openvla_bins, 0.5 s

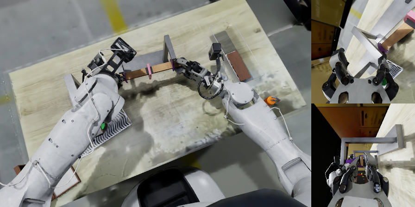R 80 -153 842, -82 -55 16, 2 26 96, 8. L -157 -119 778, -8 -45 89, 73 58 36, 94. Camera 908, 0 -26 -96

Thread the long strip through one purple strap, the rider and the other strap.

129 128 127 129 129 127 57 127 142 92 129 136 122 201
